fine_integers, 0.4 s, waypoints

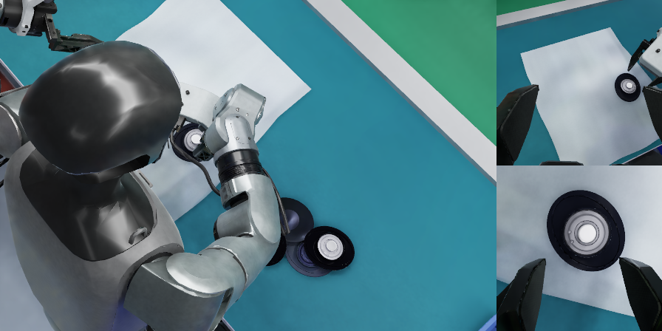R 211 100 46, -17 30 -94, 91 42 -3, 54. L 153 279 237, 75 -32 -58, -36 -93 5, 82. Camera -51 -319 1230, 22 27 -94, 78 -63 0
21132,10006,4561,-15193,-23752,-2354,5402,15288,27897,23738,25815,-4442,13072,8180

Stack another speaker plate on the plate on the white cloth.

24371,-5756,5632,-16154,-21465,-2398,5440,15283,27906,23743,25821,-4442,13074,8180
